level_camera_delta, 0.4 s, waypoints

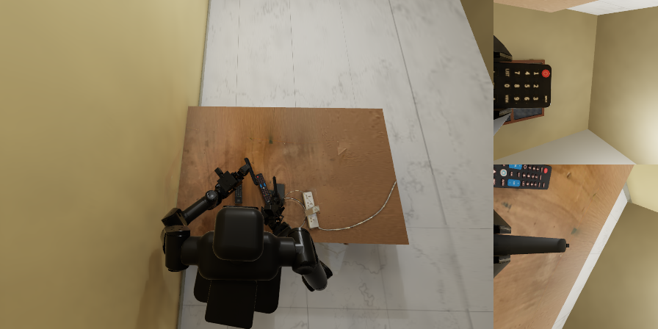R 181 1374 228, 13 31 94, 89 -46 2, 19. L 2 1242 376, 73 -23 65, -21 -97 -10, 44. Camera 1509, 0 95 30, 100 1 0

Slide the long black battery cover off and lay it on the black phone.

R520540480487511531488 L508510500496514506481
